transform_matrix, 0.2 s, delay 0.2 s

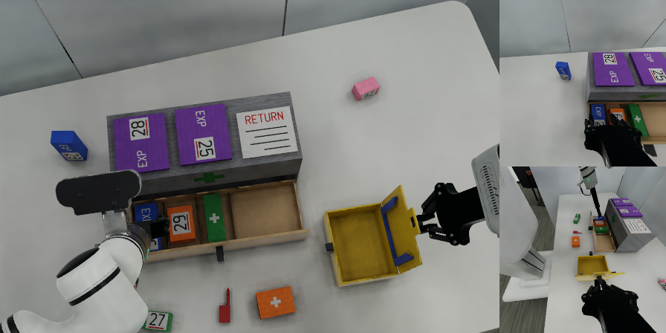R 294 -249 118, 4 54 -84, 100 -6 1, 9. L 397 156 68, 43 -3 -90, -7 -100 0, 46. Camera 164 37 900, 33 -7 -94, -22 -98 0
right matrix: 0.043 0.998 0.041 0.294 0.843 -0.059 0.535 -0.249 0.537 0.012 -0.844 0.118; gripper: 0.009
left matrix: 0.900 -0.068 0.430 0.397 -0.062 -0.998 -0.029 0.156 0.431 0.000 -0.902 0.068; gripper: 0.046

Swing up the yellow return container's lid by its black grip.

right matrix: 0.044 0.998 0.050 0.290 0.662 -0.067 0.747 -0.266 0.748 0.000 -0.663 0.108; gripper: 0.004
left gripper: 0.047
